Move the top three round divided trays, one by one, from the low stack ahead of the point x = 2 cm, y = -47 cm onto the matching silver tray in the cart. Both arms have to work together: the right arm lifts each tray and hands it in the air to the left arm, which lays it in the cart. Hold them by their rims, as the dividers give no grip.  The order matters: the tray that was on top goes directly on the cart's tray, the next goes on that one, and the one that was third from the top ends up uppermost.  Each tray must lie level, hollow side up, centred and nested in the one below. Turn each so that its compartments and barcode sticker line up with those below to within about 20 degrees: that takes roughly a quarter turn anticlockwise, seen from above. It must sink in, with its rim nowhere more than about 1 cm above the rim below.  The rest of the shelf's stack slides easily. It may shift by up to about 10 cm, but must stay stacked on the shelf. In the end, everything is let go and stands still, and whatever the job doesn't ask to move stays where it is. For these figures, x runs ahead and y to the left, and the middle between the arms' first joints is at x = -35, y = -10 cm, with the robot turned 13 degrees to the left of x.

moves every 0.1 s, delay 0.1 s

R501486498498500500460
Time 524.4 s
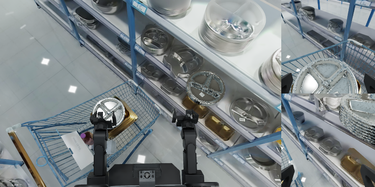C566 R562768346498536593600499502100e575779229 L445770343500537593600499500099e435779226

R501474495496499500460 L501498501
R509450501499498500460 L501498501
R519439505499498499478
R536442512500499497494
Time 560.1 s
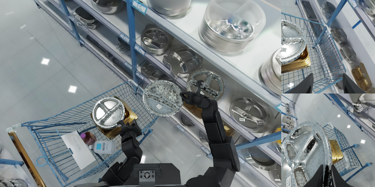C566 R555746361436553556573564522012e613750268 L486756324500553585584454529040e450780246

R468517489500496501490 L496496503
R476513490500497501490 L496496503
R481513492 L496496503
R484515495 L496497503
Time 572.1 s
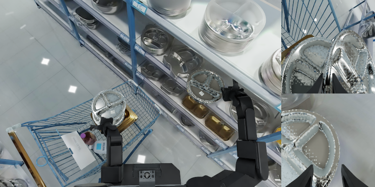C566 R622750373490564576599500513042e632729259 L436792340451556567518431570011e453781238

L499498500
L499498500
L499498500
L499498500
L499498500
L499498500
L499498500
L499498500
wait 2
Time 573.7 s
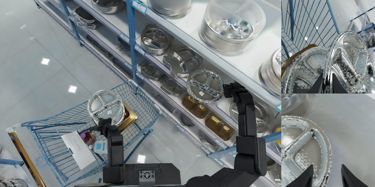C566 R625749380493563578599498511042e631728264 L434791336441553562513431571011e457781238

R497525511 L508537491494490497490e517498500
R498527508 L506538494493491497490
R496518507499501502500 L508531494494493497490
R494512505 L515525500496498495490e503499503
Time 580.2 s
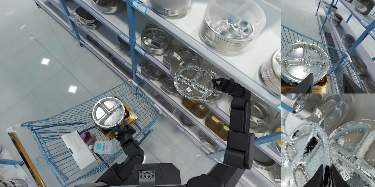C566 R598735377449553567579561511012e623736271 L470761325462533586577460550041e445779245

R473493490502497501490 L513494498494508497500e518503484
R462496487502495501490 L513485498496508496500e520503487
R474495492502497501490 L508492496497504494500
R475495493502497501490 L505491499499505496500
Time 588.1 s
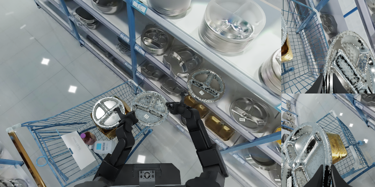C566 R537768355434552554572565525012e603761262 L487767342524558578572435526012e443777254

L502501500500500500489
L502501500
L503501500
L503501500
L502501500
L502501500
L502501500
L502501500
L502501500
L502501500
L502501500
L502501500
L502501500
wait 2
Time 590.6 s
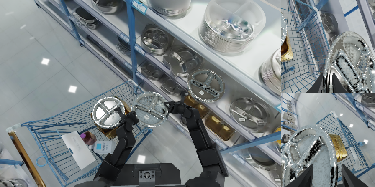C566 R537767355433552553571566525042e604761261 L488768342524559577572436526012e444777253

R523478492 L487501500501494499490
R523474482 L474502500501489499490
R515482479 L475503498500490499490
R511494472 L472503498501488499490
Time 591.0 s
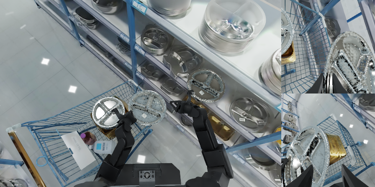C566 R546758353434551555572565525042e608758259 L483768342518558579569435532012e444778252

R508498466 L466502499502484499490
R507498471 L472503498501487499490
R505498476 L474504497501488499490e501502491
R503498478 L468505498501485499490e503502490
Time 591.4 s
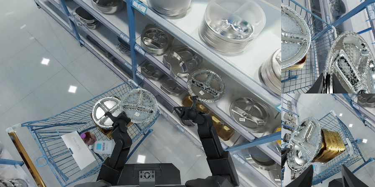C566 R550756344434552555572565525042e613757251 L471770342502557582562435544012e446779247

R503501480 L474505498500489498490
R501503488 L475508498501488498490
R499501495 L471511499501485498490
R500502496 L475514497499488498490e505501492
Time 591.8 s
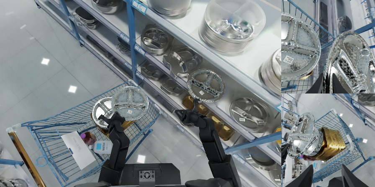C566 R551756339434552554572565525042e614757247 L458772341484554583550432554012e449780243

R500502496 L476517498499488498490e503501493
R500502496 L469518498499485500490
R500502496 L472518497498487500490
R500502496 L481520498499490498490
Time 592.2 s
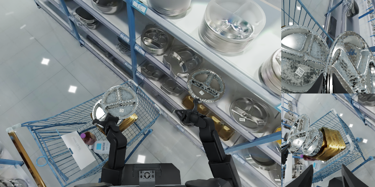C566 R551756339434552554572565525042e614757247 L448776341470553579540432561012e452780240

R500502496 L482520499500489498490
R499502497 L478522496498488499490e504500497
L488517498498493499490e493500500
L488511500499496501490
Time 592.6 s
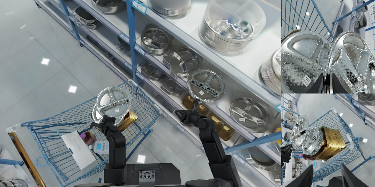C566 R551756339434552554572565525042e615757246 L442782340460554574528430566012e458781238

L485510500499495501490
L484511499499494501490
L489510500499496500490e492500501
L495509500499497499490e491500501
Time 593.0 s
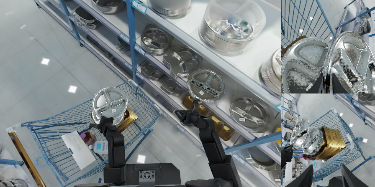C566 R551756338434552554571565525042e615757246 L438787339454555570522431569012e458781238

L492506501500497501490
L489505501500497501490
L489507501500496501490e491500501
L492504502e487500502
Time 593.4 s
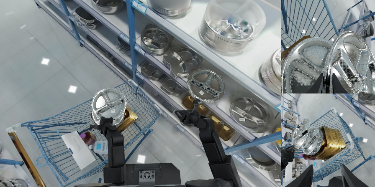C566 R551756338434552554572565525042e615757246 L436789339451555568519431570012e458781238

L493501502
L491497502
L493498502
L493498503
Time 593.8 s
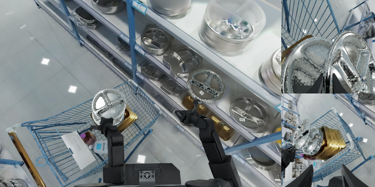C566 R551756338434552554571565525042e615757246 L436790339451555567518431570012e457781238

L493498502
L493498502
L493498502
L494498502
L494498502
L495498502
L496499502
L496499502
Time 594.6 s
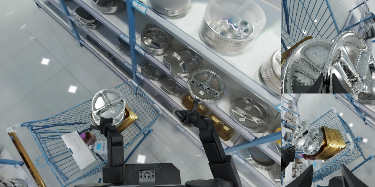C566 R551756338434552554571565525042e615757246 L436790339450555567518431570012e456781238

L496499502
L496499502
L496499502
L497499502
L499499502
L500498502
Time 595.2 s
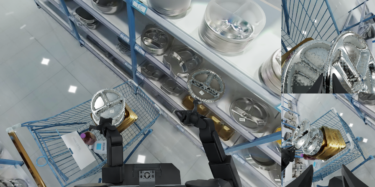C566 R551756338434552554571565525042e615757246 L435790339450555567519431570012e455781238

L500498501
L500498501
L500498501
L500498501
hold
L500499502
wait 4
L504509488497493500490
L509518477494486500490
L516521478494489497490
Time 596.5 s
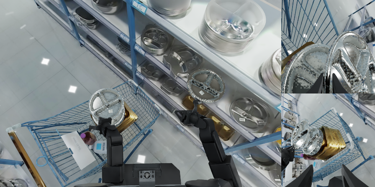C566 R551756338434552554572565525042e615757246 L433790336441553561514433573012e458781238

L517528487494492497490e522498496
L505530490494491500490e511499499
L503532492494492500490
L502525492495493499490
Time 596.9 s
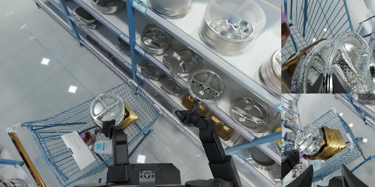C566 R551756338434552554572565525042e615757246 L436798333436556552506436577012e465780238

L511521497497497496490e503500501
L510516500499500497490e493501500
L503510500
L495509497
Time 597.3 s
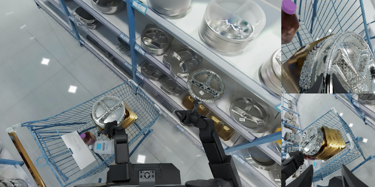C566 R551756338434552554571565525042e615757246 L439805333436560548501438578012e466780238

L498512495
L499513495e487502497
L499511494e484502498
L495503496498501503490
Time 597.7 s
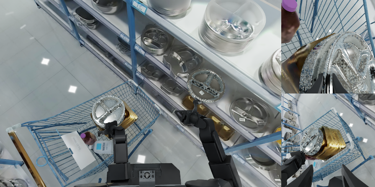C566 R551756338434552554571565525042e615757246 L438808333436560548501437578012e463780238

L499501495
L503501496
L502502496e496500498
L502502496e496500498
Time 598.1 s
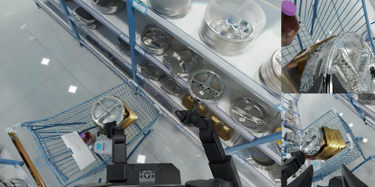C566 R551756338434552554571565525042e615757246 L438808333435560547501439579012e461780238

L499501497
L499501496
L499501496
L499501496
L499501496
L499501496
L499500498
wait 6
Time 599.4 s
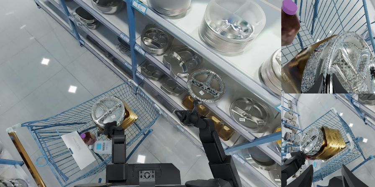C566 R551756338434552554571565525042e615757246 L438808332435560547501439579012e460781238

L500500499500499500531
L500500499500499500531
L501501500500500500525
L502501500500500500506
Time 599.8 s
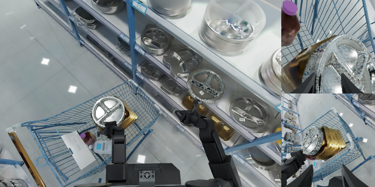C566 R551756338434552554571565525042e615757246 L438808332435560547501439579038e460781238

L501502499
L501502499
L501502499
L501502499
L501502499
L501502499
L501502499
L502502499
L502501500
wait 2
L501488496500501500500
L501475493500503500500
L502458495505509503500
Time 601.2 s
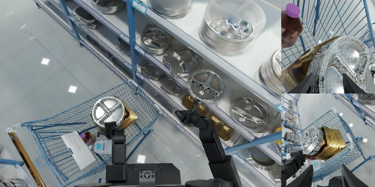C566 R551756338434552554571565525042e615757246 L438807330435561546502441581041e459781237

L499449498508514507500
L499448497507516508500
L503448499507517508500e452496504
L504464503506511504500e470497506
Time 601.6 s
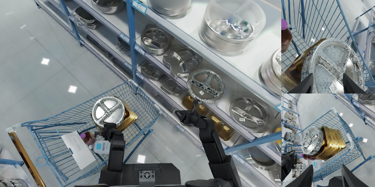C566 R551756338434552554571565525042e615757246 L439790328441554560521438576041e448781235

L500483503504504501500
L501495502
L501497502
L501497502
L501497502
L502497502
L501497502
L501497501
L501498501
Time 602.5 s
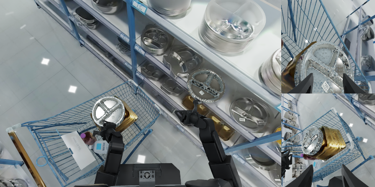C566 R551756338434552554571565525042e615757246 L439784329443549566528436572041e442780235

L501498501
hold
hold
hold
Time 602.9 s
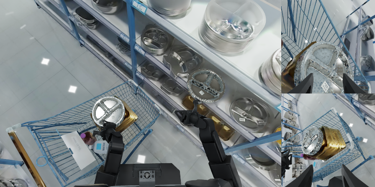C566 R551756338434552554571565525042e615757246 L439784329443549566528436572041e442780235

hold
hold
hold
hold
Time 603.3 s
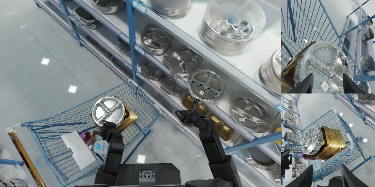C566 R551756338434552554571565525042e615757246 L439784329444549566528436572041e442780235

hold
hold
hold
hold
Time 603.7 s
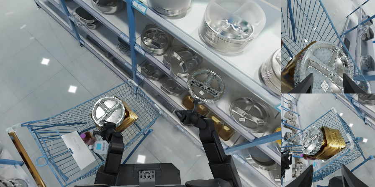C566 R551756338434552554571565525042e615757246 L439784329444549566528436572041e442780235

done
